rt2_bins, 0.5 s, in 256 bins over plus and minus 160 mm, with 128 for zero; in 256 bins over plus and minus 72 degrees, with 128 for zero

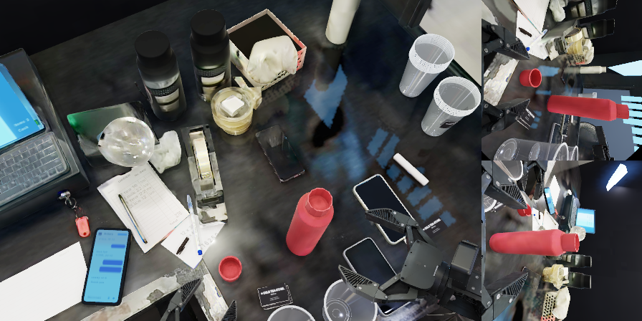R 369 -185 172, 72 65 -26, 67 -74 -1, 108. L 360 57 47, 64 -71 -28, -74 -67 1, 76. Camera 222 50 889, 42 -13 -90, -29 -96 0

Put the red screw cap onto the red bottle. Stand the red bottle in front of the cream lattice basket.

0 160 158 117 128 128 128 0 147 110 114 128 128 128 74
